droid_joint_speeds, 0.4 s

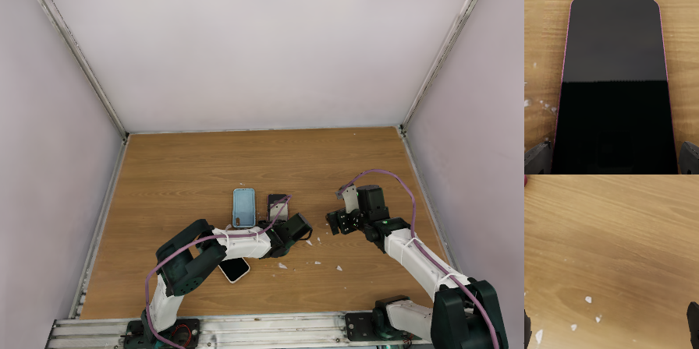R joints 12 69 36 -18 -6 -7, 309 -227 96, 59 22 -77, 35 -94 0, 87. L joints -59 117 69 -14 -34 -49, 312 -32 23, 68 -5 -73, -3 -100 4, 71. Camera -123 17 952, 57 0 -82, -3 -100 -2

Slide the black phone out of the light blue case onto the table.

[0.00, -0.01, -0.01, 0.02, -0.01, 0.00, 0.00, 0.00, 0.00, -0.01, 0.02, 0.00, 0.01, 0.65]
